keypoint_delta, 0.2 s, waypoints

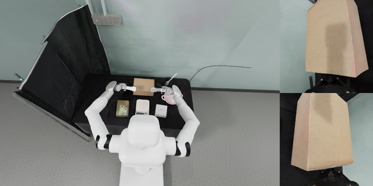R 166 1268 783, -51 62 59, 5 -67 75, 0. L -61 1270 802, 60 63 50, -7 66 -75, 0. Camera 1377, 1 87 49, 100 -1 0

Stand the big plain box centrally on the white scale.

R499475501499498501499498501 L502474501503497501503497500
